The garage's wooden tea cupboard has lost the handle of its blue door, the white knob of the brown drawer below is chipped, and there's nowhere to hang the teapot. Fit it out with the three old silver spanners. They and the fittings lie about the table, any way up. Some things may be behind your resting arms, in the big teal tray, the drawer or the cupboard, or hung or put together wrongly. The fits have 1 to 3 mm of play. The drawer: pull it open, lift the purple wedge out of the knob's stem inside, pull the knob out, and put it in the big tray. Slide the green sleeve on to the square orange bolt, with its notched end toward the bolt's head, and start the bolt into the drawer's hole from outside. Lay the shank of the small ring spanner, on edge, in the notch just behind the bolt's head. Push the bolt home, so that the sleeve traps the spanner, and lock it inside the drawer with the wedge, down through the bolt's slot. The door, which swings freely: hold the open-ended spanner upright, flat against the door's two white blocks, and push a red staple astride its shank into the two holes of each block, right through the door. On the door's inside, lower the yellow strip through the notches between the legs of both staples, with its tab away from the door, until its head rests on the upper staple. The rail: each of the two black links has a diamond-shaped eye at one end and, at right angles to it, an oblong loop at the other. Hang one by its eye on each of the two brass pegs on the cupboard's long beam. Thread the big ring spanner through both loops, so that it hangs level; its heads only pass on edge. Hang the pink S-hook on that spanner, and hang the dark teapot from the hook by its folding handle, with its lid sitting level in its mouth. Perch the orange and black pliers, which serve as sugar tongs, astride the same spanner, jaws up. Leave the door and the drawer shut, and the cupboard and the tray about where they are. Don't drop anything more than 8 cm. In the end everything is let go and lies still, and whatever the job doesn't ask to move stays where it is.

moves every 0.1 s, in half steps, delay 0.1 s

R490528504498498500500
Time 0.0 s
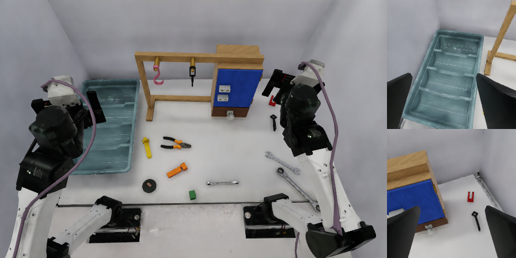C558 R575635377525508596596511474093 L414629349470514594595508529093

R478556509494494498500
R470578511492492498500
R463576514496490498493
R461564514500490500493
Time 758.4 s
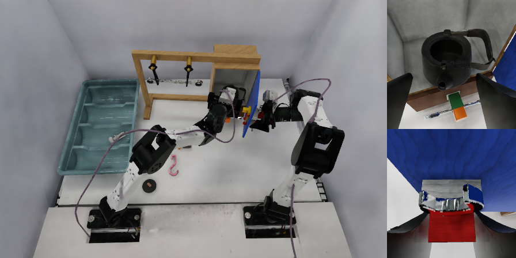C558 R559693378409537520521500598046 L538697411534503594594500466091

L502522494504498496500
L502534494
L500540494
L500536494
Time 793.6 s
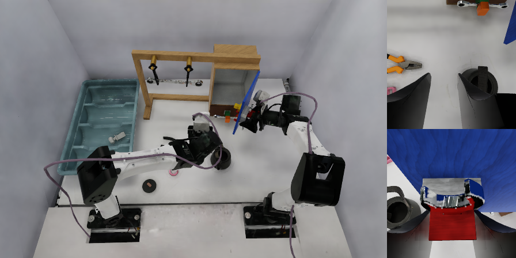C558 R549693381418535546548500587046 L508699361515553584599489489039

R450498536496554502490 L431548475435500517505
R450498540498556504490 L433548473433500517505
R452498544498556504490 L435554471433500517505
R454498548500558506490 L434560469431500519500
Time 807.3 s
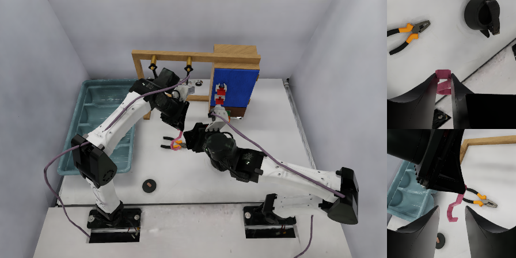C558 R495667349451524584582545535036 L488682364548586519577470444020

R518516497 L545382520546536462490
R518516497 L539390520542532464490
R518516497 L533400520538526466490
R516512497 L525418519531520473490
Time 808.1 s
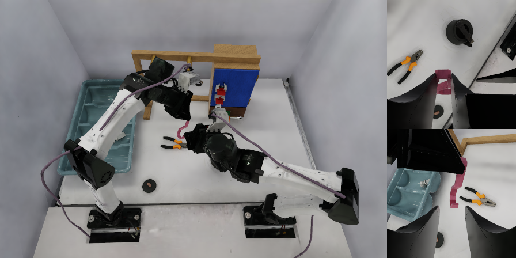C558 R496668349451524584582545535036 L495667366567571521556470423020

R512508497 L519426517527512479490
R512508497 L517432515525510479490
R512508497 L517434513525510481490
R512508499 L517440513523508481490
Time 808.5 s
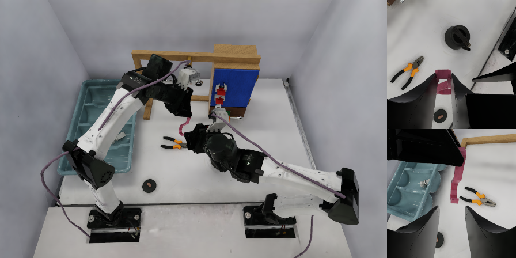C558 R496668349451524584582545535036 L496663366571567521551471419020

R512508499 L513444513521506483490
R510506498 L513446513519506483490
R510506498 L511448514519504485490
R508506498 L511450514519504485490
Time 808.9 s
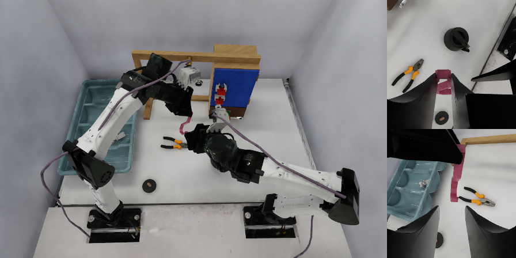C558 R496668349452524584583544534036 L497662366573565521549472418020

R508506498 L511454514517502485490
R508508498 L511454514517502485490
R508508498 L509456512515502485490
R508508498 L509456512515502487490
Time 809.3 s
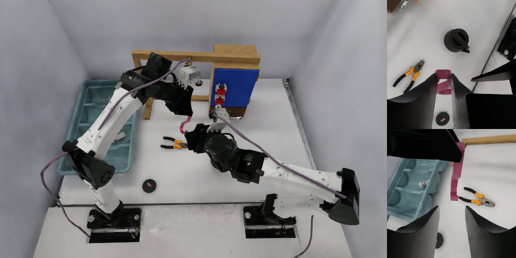C558 R496668349452524584583544534036 L497661367573565521548472417020

R508506498 L509456512515502487490
R508506498 L509456512515502487490
R506504498 L508456510515502487490
R504506498 L508458510515502487490
R504506498 L509458512515502487490
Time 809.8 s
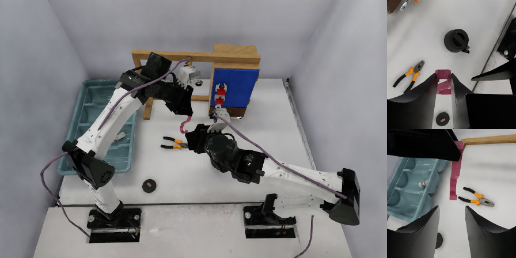C558 R497668349452524585583544534036 L497661367573565521548472417020

R504506498 L508458510515502487490
R504506498 L509458512515502487490
R504506498 L509458512515502487490
R504506498 L509458512515502487490
R504506498 L509458512515502487490
R504504500 L509458512515502487490
L508460510515502487490
L506464506512502489490
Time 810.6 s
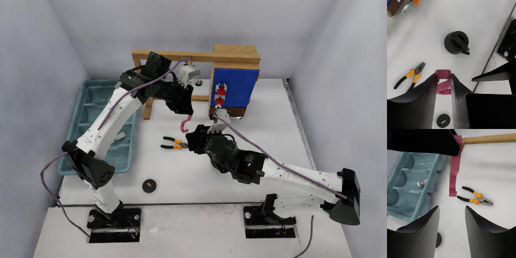C558 R497669349453525585583544534036 L498660368575563522548473416020

L502474502508502494490
L502486500
L500494502
hold
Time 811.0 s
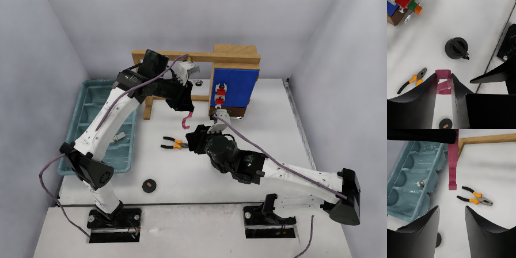C558 R497669349453525585583544534036 L498656368577559524546475415020

hold
R494504508498500500495
R491506514496500500495
R487510519 L500500500
R481510517
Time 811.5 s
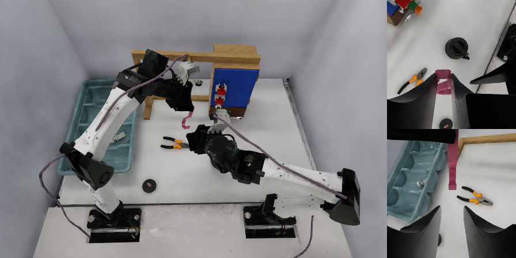C558 R497669349453525585584543533032 L498656368577559524546475415020

R479506517
R477498517498494504500
R477492521498494506500
R475488521500494508500
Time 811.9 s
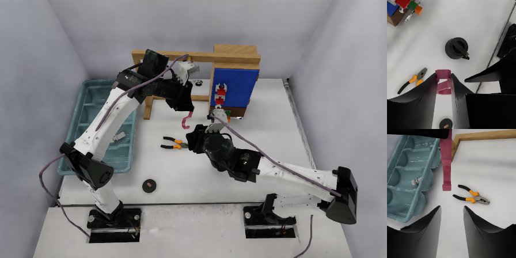C558 R497673351455528585585541532032 L498656368577559524546475415020

R475484515500494508500
R476478509502494508500
R478476507502496510500
R480474507504496510500
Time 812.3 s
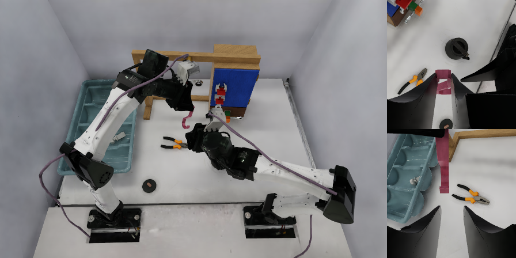C558 R496675352455530584585541532032 L498656368577559524546475415020

R480474507504496510500
R482476507502496508500
R482478507502496508500
R482478507502496508500
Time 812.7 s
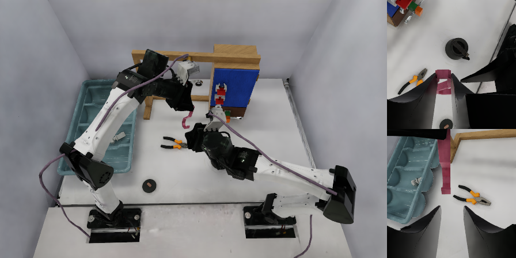C558 R496674352454529584585542532032 L498656368577559524546475415020

R482478507502496506500
R482478507502496506500 L500504500
R482480507502496506500 L500504500
R482478507502496508500 L500504500
R482478507502496508500 L500504500
R482478507502496508500 L500504500
R482478507502496508500 L500504500
R482478507502496506500 L500504500
R484478507502496506500 L500504500
R488480505502498506500 L500504500
R492482502502498506500 L500504500
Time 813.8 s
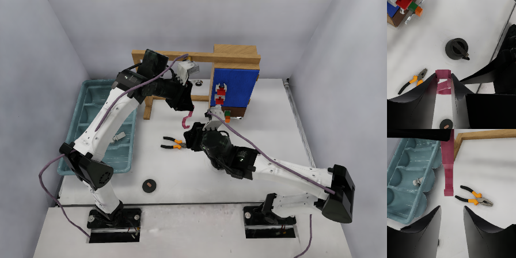C558 R495674353453529584584543533031 L498656368577559524546475415020

R494482504 L500504500
R494484502 L500504500
R494484502 L500504500
R494484502 L500504500
R494484502
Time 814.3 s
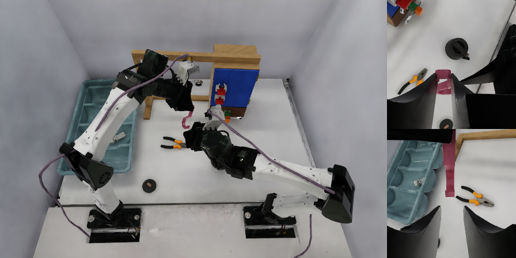C558 R494673353453528583584543533031 L498656368577559524546475415020

R494484502
R494484502
R490488510
R487494519
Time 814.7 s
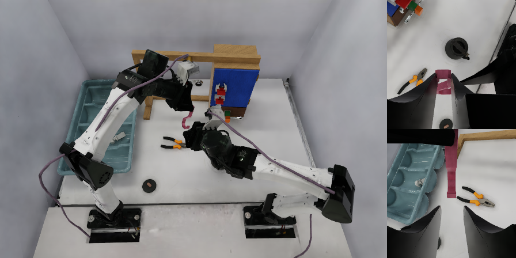C558 R494672353452528583583544533031 L498656368577559524546475415020

R487502523
R489506519
R489504515
R489498513
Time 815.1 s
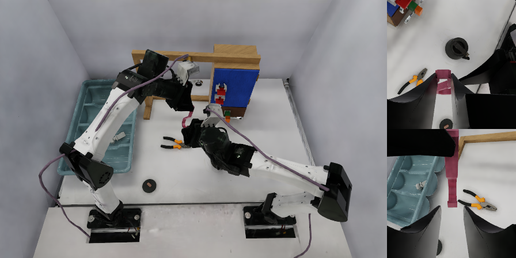C558 R493673356452527584583545532031 L498656368577559524546475415020

R489498515
R491500514
R494502510
R496500506
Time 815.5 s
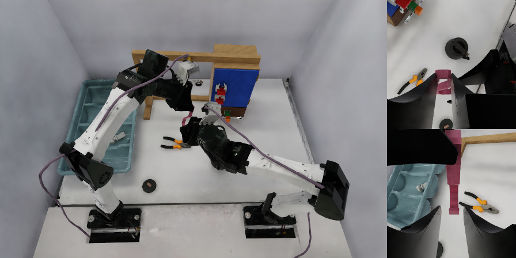C558 R491673358452527584583546532031 L498656368577559524546475415020

hold
hold
hold
hold
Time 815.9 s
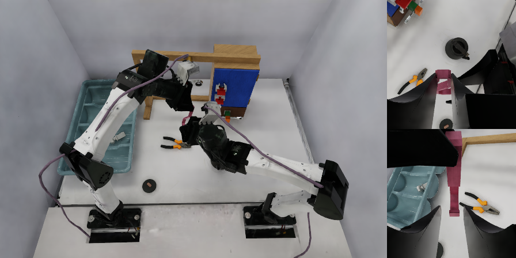C558 R491673358452527583583546533031 L498656368577559524546475415020

R500500502502500498468
R500500500502500498468
R500500500502500498480
R498498498502500500489
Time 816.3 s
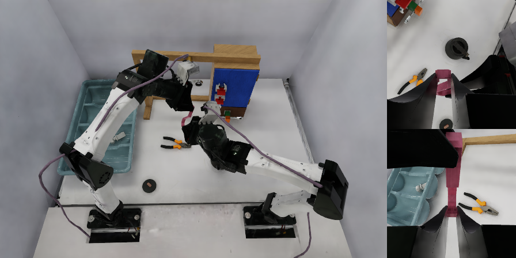C558 R491673359452527584583545533011 L498656368577559524546475415020

R500498498502500500489
R498498498502500500489
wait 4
L500500500500500500515
L500500500500500500515
L500500500500500500514
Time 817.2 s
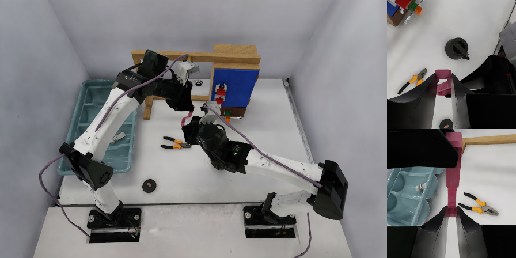C558 R491673359452527584583545533011 L498656368577559524546475415027

hold
R504504500
R504504500
R504504500
R504504500 L484488495
R504504500 L465476488
R504504500 L437456479
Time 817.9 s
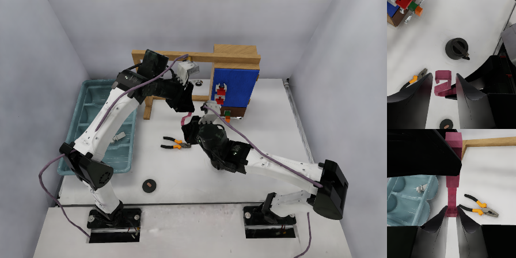C558 R491672359452526584583545534011 L498656368577559524546475415034

R504504500 L414434468
R504504500 L432438467
R502504500 L458456468
R502504500 L487486469496508502500
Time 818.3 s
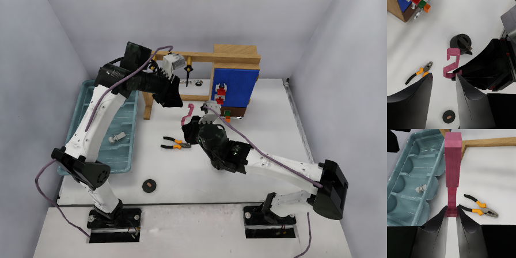C558 R491672359452526584583544534011 L487648368577558528548476416034

R502504500 L497502478492506504500
R502504500 L501502486494504502500
R502504498 L504502490496504502500
R502504498 L506504494496504502500
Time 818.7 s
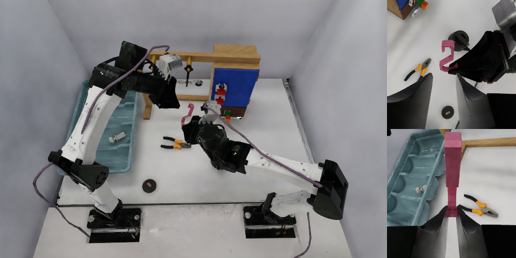C558 R491672359452526584583544534012 L486647366577558526547476415034

R502504498 L506504492496504502500
R502504500 L504504494
R502504500 L504502496
R502504498 L504502496
R502504498 L504502496
R502504498 L506504496
R502504498 L506504496
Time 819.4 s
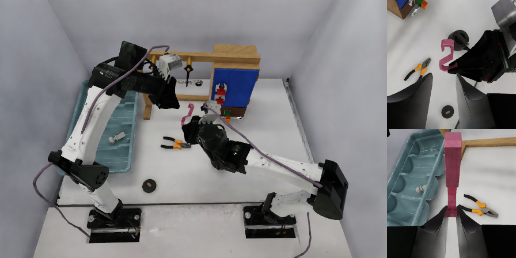C558 R491672359452526584583544534012 L486647365577558526547476415034

R502504498 L506504496
R502504500 L504504496
R502504500 L504504496
R502504500 L506504496
R502504498 L506504496
R502504498 L506504496
R502504498 L504504496
R502504498 L504504496
R502504498 L504504496
R502504498 L506504496
R502504500 L506504496
R495510520504508492490 L477512485498492502500
R490514541509516486490 L451520476502478504500
R486516547511518483490 L443522473502476504500
R481506559517522481490 L427508477510466504500
R481488563523524483490 L423502490516460503500
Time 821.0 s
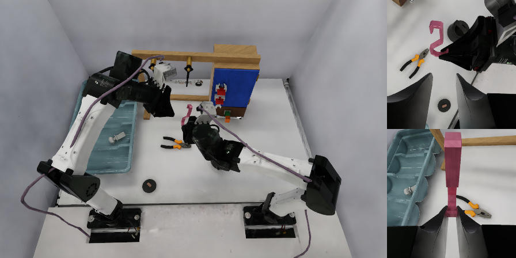C558 R490679363460529587588537529012 L480651360574560529551476418034

R481474561526522489490 L432518497508462506500
R481478563525524487490 L428524495506458508506
R483482565525526483490 L424522498508456506506
R483480559523524485490 L430526499506460506500
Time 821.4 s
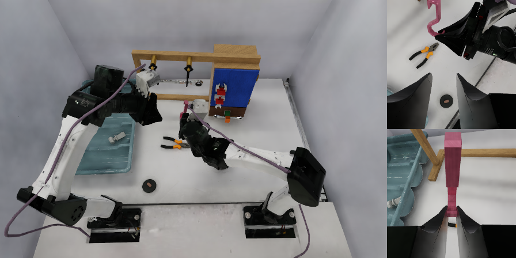C558 R488681371471525592594526522012 L469652355568558544564482425038

R483484561523524483490 L422522496506458506500
R487486563525526483490 L422518496508456506500
R487482559523524485490 L428524497504460506500
R485486561523524483490 L422528492504458508500
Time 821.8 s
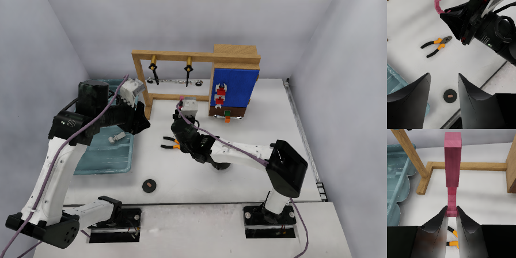C558 R484682379483519597598515514012 L458655351558557557576486436040

R487486563523526481490 L418524492506456508500
R489482559521524485490 L426526495504460506500
R493486560519522487490 L422526492504458506506
R499490558517520487490 L417526490506458506506
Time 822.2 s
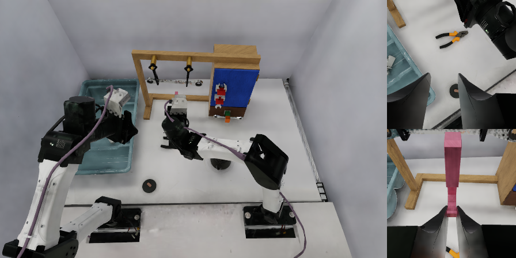C558 R481684387495511599600504505012 L447658347546556569586491450041

R499486554516516491490 L426526493504462506500
R499490554512510495490 L421526490504460506500
R500492550508506498490 L425520489504464506500
R500490548506502500490 L426526491502464506500
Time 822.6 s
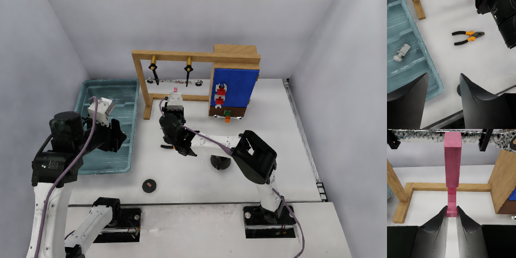C558 R481685394502506600600499498012 L436660343532552579594494465046

R496490536 L448520496498474506500
R491492522 L460516496498482506500
R484494511 L466514498498486506500
R482492507502494500490 L460518494498484506500
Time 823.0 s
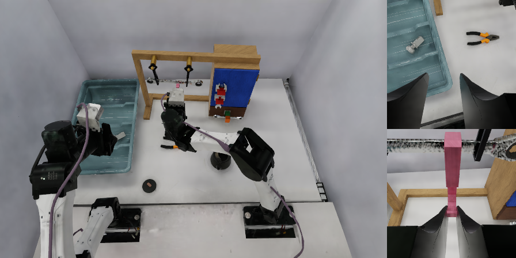C558 R483685399506505600600499494012 L428662341520550584598496478046

R482494507502494500490 L466518494498488504500
R482494507502494500490 L476514495498492504500
R482496507502494500490 L482514497498494502500
R484496507502494500490 L484514497496496502500
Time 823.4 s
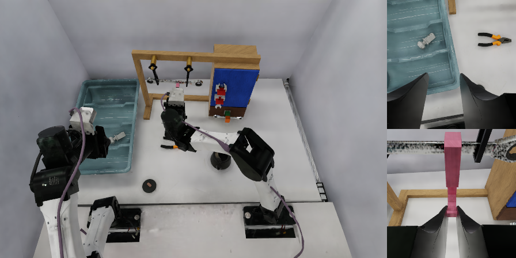C558 R483684399506505600600499494012 L423663339512549586599499487046

R484496507502494500490 L482514497496494502500
R484494507502494500490 L482512497496494502500
R484494507502494500490 L490514498
R484494507502494500490 L494512500
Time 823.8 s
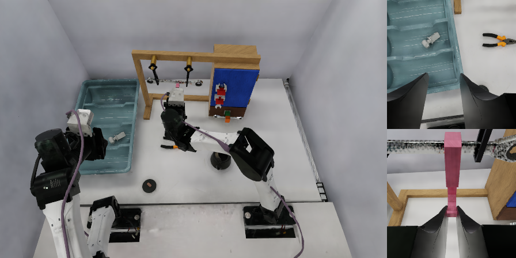C558 R483684399506505600600499494012 L420664338508548587600500490046

R484496507502494500490 L498512502
R484496507502494500490 L498510502
R486496505 L498510502
R488496505 L498510502
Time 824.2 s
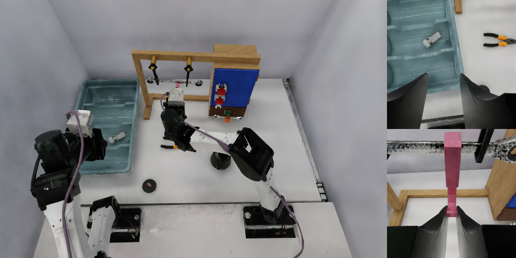C558 R483684399505504600600499495012 L420664338508548587600500490046

R488496505 L496510502
R488496505 L496510502
R488496505 L496510502
R488496505 L498510502
R490496504 L498510502
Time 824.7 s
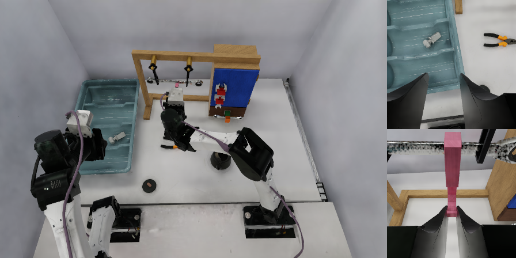C558 R482684399505504600600499495012 L420664338508548587600501490046

R494498502 L498510502
L498510502
L498510502
L498510502
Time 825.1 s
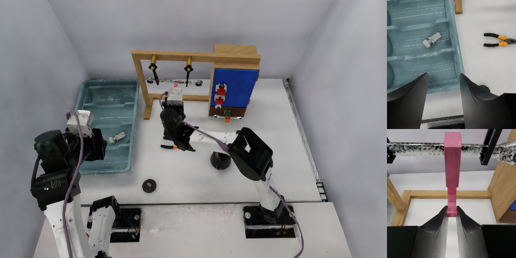C558 R481684400503504600600499497012 L420664338508548587600501490046

L498510502
L498510502
L498510502
L498510502
L498508502
L498508502
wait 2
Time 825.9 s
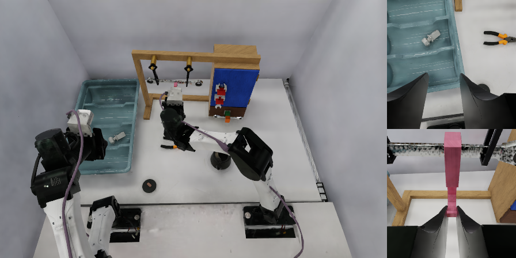C558 R481684400503504600600499497012 L420665339509550586600500490046

hold
R501500512
R501502520
R503502526
R505502520
R503502516
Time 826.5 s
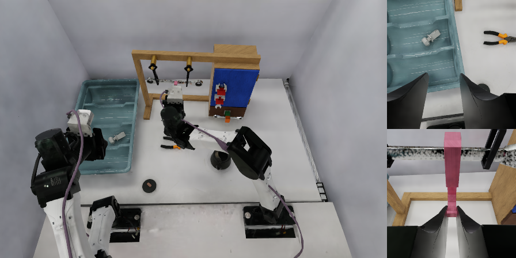C558 R482684402504503600600499496012 L420666339509550586600500490046

R499498514
R499500516
R501502518
R503504516
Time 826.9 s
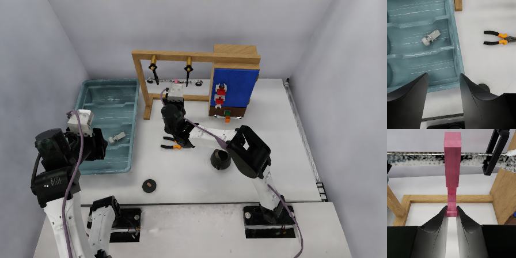C558 R482684405504503600600500496012 L420666339509550586600500490046

R502504510
R500504504
hold
hold
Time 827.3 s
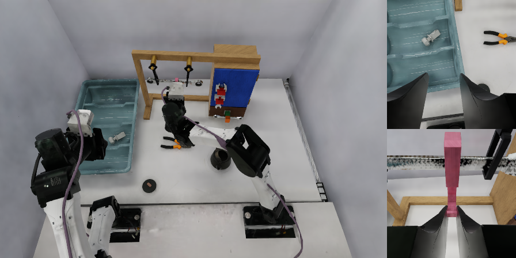C558 R482684406504503600600500496012 L420666339509550586600500490046

R500504506
R501504512
R503504514
R505506518
R503508518
R501508514
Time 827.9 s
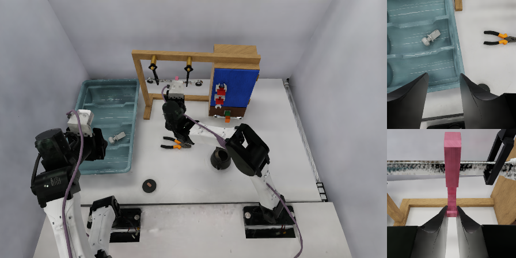C558 R482683409504503600600501496012 L420666339509550586600500490046

R501508514
R501510514
R501508512
R502512510
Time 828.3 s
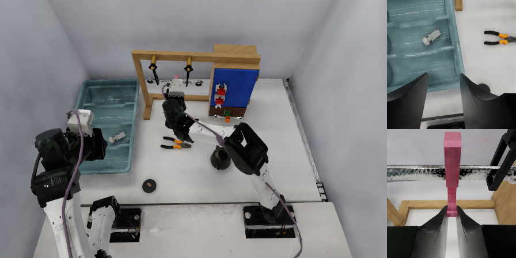C558 R482684411504503600600501496012 L420666339508550586600500490046

R502520506
R502518502
R502520502
R502520500
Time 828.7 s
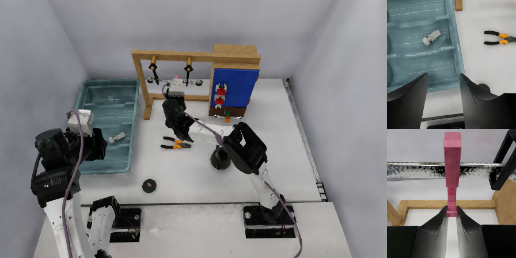C558 R482685412503503600600500497012 L420666339508550586600500490046

R504520500
R504524498
R504528496
R504528494
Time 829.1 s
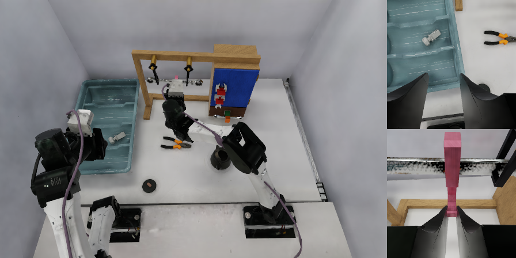C558 R481686412503503600600500497012 L420666339508550586600500490046

R506528494
R506528492
R506526492
R506526492496500494490
